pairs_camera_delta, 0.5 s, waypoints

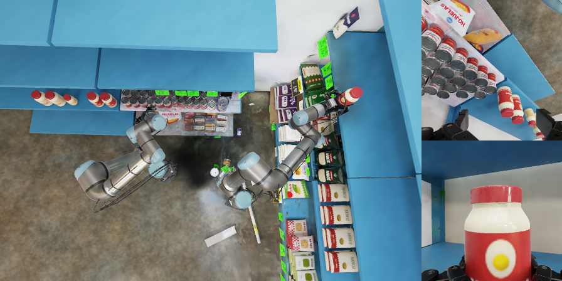R 751 -230 1229, 92 -37 12, 38 91 -18, 70. L -420 -164 1366, -54 -25 81, -63 75 -19, 87. Camera 1656, 5 -20 -98

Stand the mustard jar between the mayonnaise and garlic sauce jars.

R: position x=-162 y=-37 z=+50 rotation rx=+0.9 ry=-3.6 rz=-17.3 grip=-40 | L: position x=+0 y=+0 z=+0 grip=+1
